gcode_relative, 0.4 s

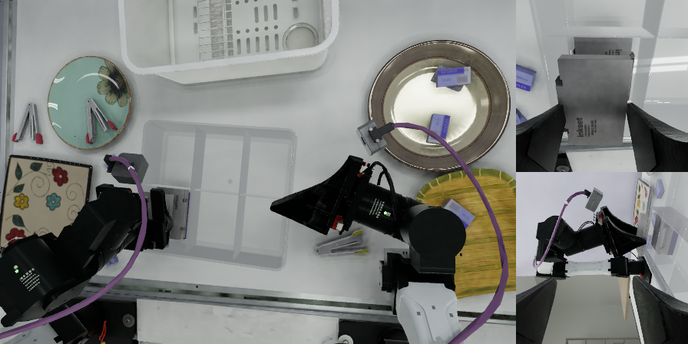R 268 -133 190, 36 93 0, -2 1 -100, 79. L 221 127 88, 33 -2 -94, -8 -100 -1, 60. Camera 298 -197 707, 2 20 -98, 1 -98 -20

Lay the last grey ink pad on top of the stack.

T1 G91 G1 X0.0 Y0.0 Z0.0 A0.0 B0.0 C0.0 S79.0
T2 G91 G1 X0.8 Y-0.4 Z0.1 A0.4 B-0.1 C0.0 S47.0
